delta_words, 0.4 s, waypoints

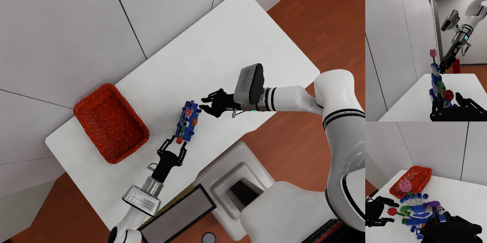R 70 581 113, -71 70 9, 32 20 93, 18. L -16 598 -12, 49 12 86, 86 10 -50, 36. Camera 825, 0 100 9, 100 0 0

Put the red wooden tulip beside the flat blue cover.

R right 0 close 1 L left 9 up 3 near 16 tipaway 0 open 2
